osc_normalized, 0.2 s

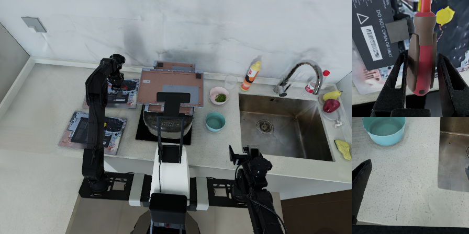R 128 -326 165, 90 4 -44, 5 -100 2, 101. L 499 330 77, 22 11 -97, 97 -10 21, 28. Camera -166 -22 988, 47 1 -88, 5 -100 2

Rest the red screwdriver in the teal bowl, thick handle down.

[0.023, 0.028, 0.038, 0.045, 0.029, 0.026, -1.00, -0.029, -0.069, 0.294, -0.041, -0.090, -0.220, 1.00]
